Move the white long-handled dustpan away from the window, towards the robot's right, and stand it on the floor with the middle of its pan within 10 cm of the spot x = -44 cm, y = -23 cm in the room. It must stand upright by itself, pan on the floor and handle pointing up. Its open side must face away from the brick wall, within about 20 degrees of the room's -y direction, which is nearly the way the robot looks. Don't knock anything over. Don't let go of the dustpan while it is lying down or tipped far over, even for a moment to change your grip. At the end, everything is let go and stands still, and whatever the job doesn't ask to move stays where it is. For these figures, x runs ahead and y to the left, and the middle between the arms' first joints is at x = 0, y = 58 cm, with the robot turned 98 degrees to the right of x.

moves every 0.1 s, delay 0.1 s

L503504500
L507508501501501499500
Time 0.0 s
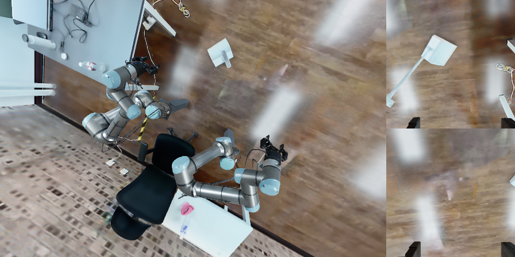C611 R564719182524588542414499551087 L381718293525588540414501551088

L520523502503504498500
L532536503505507497500
L547553504508510496500
L558566505510513495500
L567576506511514494500
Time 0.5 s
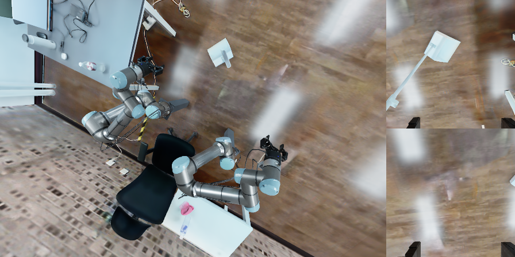C611 R564719182524588542414499551087 L389728294530585543418501557088

L572582506512515494500
L574585507512516494500
L575586507512516494500
L575586508512516494500
L575586508512516494500
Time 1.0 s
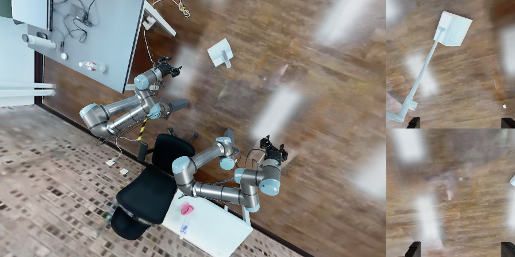C611 R564719182524588542414499551087 L412753297543577547428498569088

L575586509512516494500
L575586510512516494500
L575585512512516494500
L575585513512516493500
L574583516512516493500
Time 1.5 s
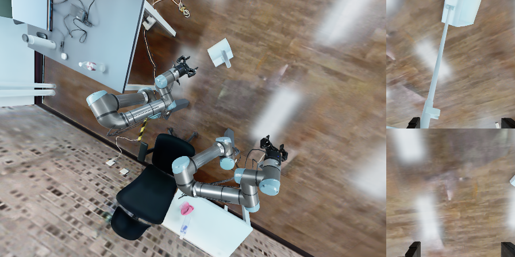C611 R564719182524588542414499551087 L436778300555568547440493580088

L573581518512515494500
L567571520511514494500
L560562521510512495500
L545547518508509496500
L533534515506507497500
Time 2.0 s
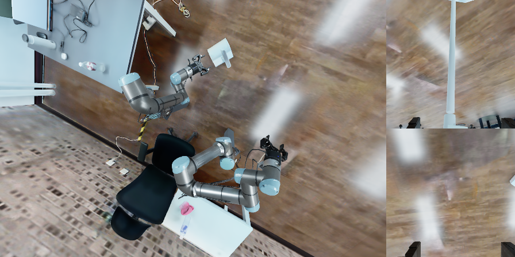C611 R564719182524588542414499551087 L455798305565560546451488586088

L520521510504504498500
L511512506502503499500
L506506503
L503503502
L501501501
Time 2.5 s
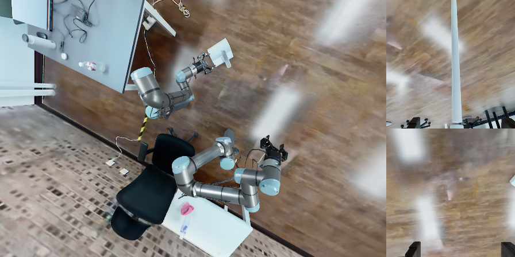C611 R564719182524588542414499551087 L461805308569557545455485588088

hold
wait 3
L503503502
L507506504
L516514511500500500494
L524521517500499500494
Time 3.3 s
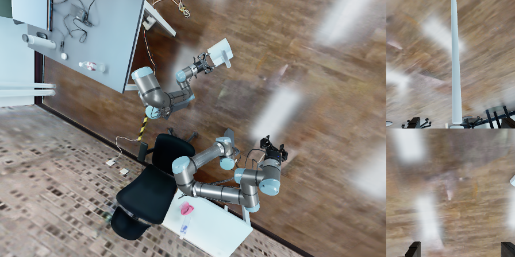C611 R564719182524588542414499551087 L462806309569557545455485588088

L532528522500499500480
L537533525500499500480
L539534526500500500471
L539534526500500500473
L534530523500500500474
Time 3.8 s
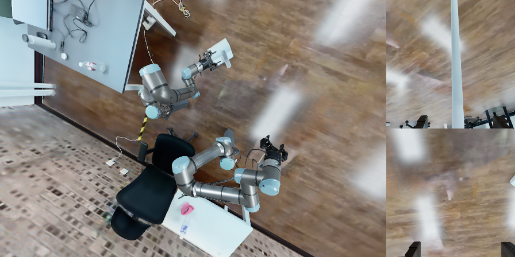C611 R564719182524588542414499551087 L472814316569557545455485588067

L530527520500500500480
L522520515500500500486
L516515511500500501491
L510509507500500501484
L506506504500500501487
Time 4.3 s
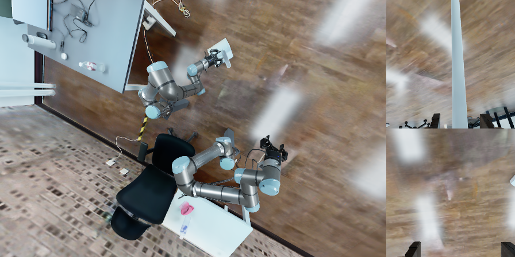C611 R564719182524588542414499551087 L479820321569556545455485588047

L503503502500500500460
L501502501500500500460
L500501500500500500461
L500501500500500500466
L500500500500500500475
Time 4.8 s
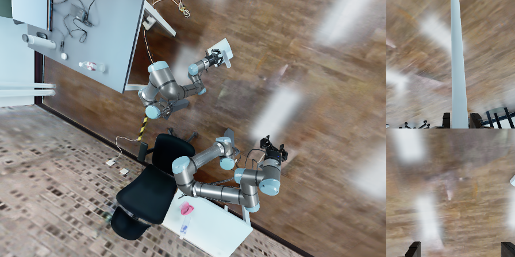C611 R564719182524588542414499551087 L480822322569557545455485588022

L500500500500500500482
L500500500500500500482
L500496500500500500482
L500492500
L500482500
L500471500
L500465500
L500462500
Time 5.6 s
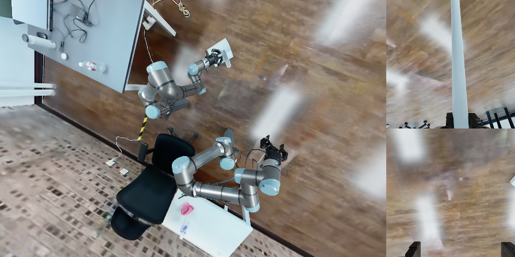C611 R564719182524588542414499551087 L481818322569557545455485588018

L500468500
L500474500
L500483500
L500489500
L500493500
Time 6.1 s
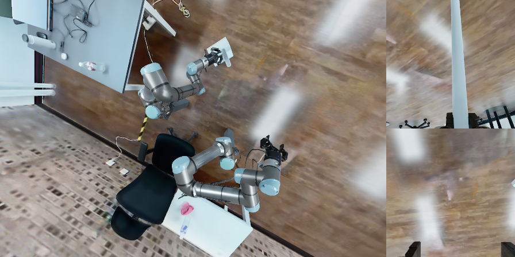C611 R564719182524588542414499551087 L481810322569557545455485588018

L500495500
L500496500
L500497500
hold
hold
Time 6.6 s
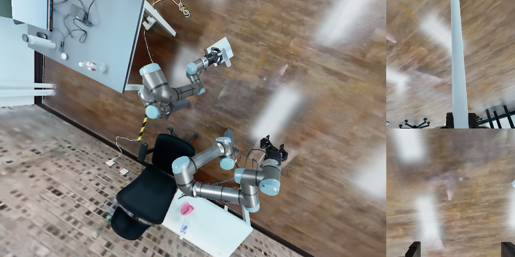C611 R564719182524588542414499551087 L481809322569557545455485588018

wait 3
L501501499
L503501498
L510501493500502500490
L517501489500504500490
L530501482500507500490
L540502476500510500490
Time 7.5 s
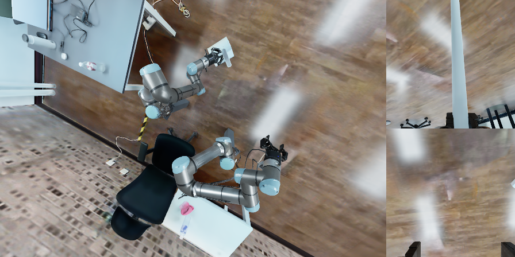C611 R564719182524588542414499551087 L483809320570556544456485589018

L554502468500513500490
L564502461500515500490
L575501455500517500490
L583501450500519501490
L589501446500521501490
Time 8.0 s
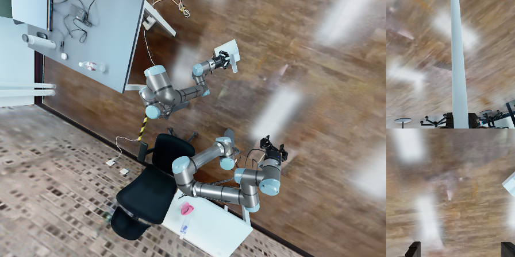C611 R564719182524588542414499551087 L501809310576556533470485594018

L593501443500522501490
L595502442500522500490
L595502441500522500490
L595502441500523500490
L595502441500523500490
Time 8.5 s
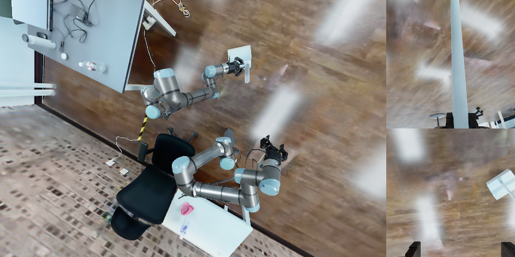C611 R564719182524588542414499551087 L526809294581557518489485598018

L595501441500523500490
L595501441500523500490
L595502441500522500490
L594502441500522500490
L590505443500521501490
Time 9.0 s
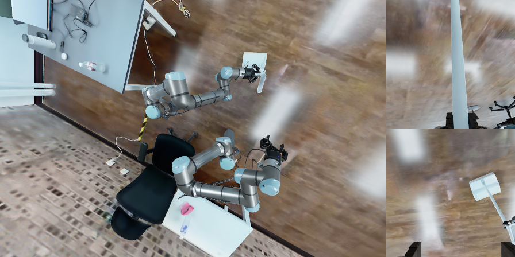C611 R564719182524588542414499551087 L558809275582556496515485598018

L586508445500521501490
L577513451500519501490
L570517456500517500490
L557521464500514500490
L546524470500511500490
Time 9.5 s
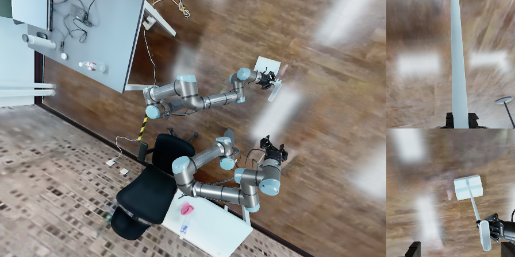C611 R564719182524588542414499551087 L580811262580557481533485593018

L533525478500508500490
L522525485500506500490
L513523491500503500490
L507521494
L504518497
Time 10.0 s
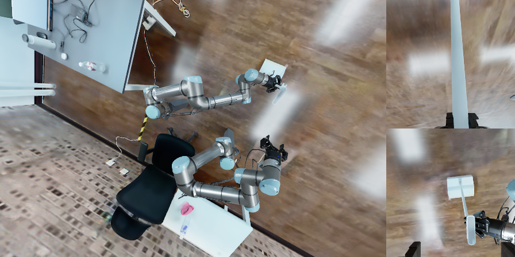C611 R564719182524588542414499551087 L590818256578557475540485590018

L502515498
L501511499
L501508499
L500505499
L500504499
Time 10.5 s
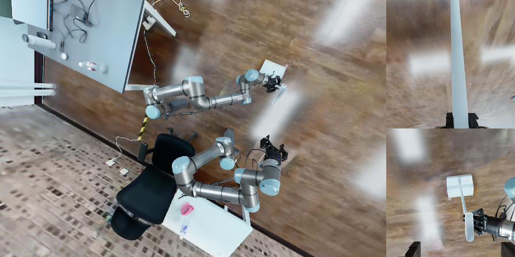C611 R564719182524588542414499551087 L590821255578557475540484590018

L500504499
L500504499
L500504499
L500504500
L499504500
L499504500
L499504500
L499502500500500501527
L499501501500500501527
L499500501500500501540
L499500501500500501540
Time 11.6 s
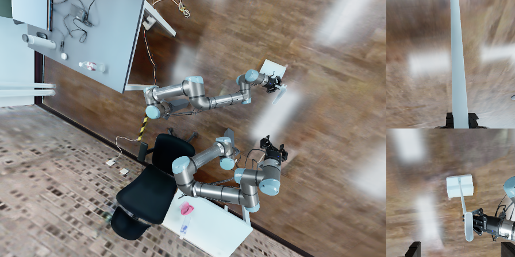C611 R564719182524588542414499551087 L591821255578557475540484590020

L496498501500500501540
L494495502500500500540
L484486506500500500538
L475477509500500499530
L462467514500500499528
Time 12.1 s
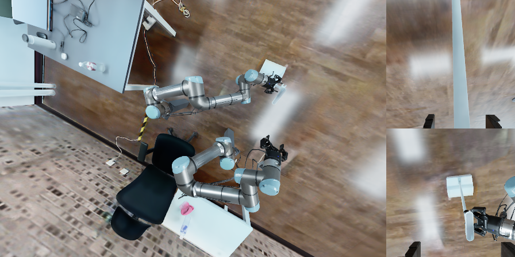C611 R564719182524588542414499551087 L588821256578557475541485590069

L451459517500500499519
L445455519500500500505
L442453519
L451460516
L460467513
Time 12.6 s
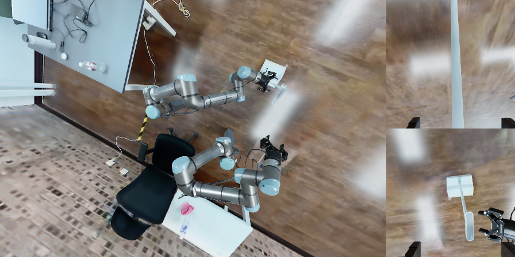C611 R564719182524588542414499551087 L573810261578557474541485590088

L474477509
L484485505
L492490503
L496493502
L498494501
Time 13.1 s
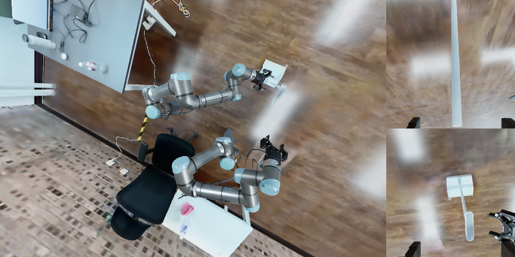C611 R564719182524588542414499551087 L567806263578558474541485590088

L499495501
L499496501
L500497500
hold
hold
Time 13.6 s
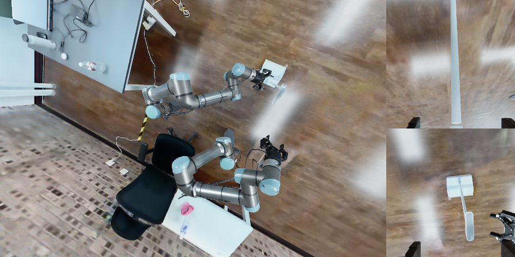C611 R564719182524588542414499551087 L567804263578557475541485590088

hold
hold
hold
hold
hold
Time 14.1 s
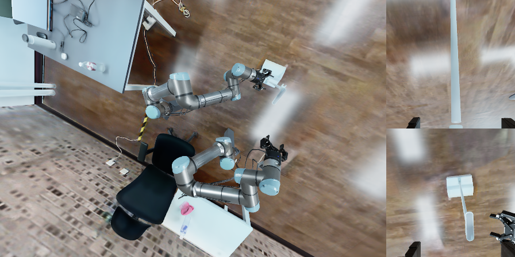C611 R564719182524588542414499551087 L567804263578557475541485590088

hold
hold
hold
hold
hold
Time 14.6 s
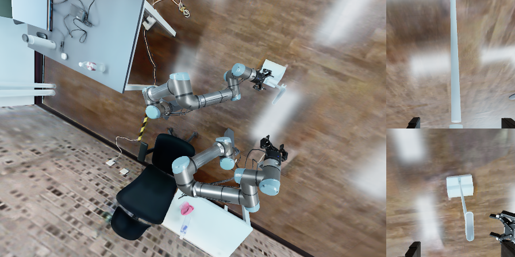C611 R564719182524588542414499551087 L567804263578557475541485590088

hold
hold
hold
hold
hold
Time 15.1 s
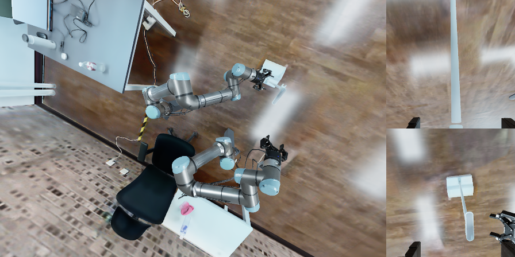C611 R564719182524588542414499551087 L567804263578557475541485590088

done
